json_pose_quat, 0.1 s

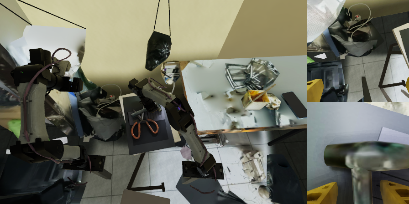R 349 -20 26, 16 -23 -96, -84 -55 -1, 46. L 277 354 301, 46 -1 -89, -1 -100 1, 94. Camera -159 -50 947, 50 2 -86, 6 -100 1
{"right": {"position": [0.349, -0.020, 0.026], "rotation": [0.062, 0.870, -0.472, 0.128], "gripper": 0.046}, "left": {"position": [0.277, 0.354, 0.301], "rotation": [0.004, 0.971, -0.004, 0.239], "gripper": 0.094}}

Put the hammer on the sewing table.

{"right": {"position": [0.344, -0.016, 0.017], "rotation": [0.062, 0.871, -0.471, 0.126]}}
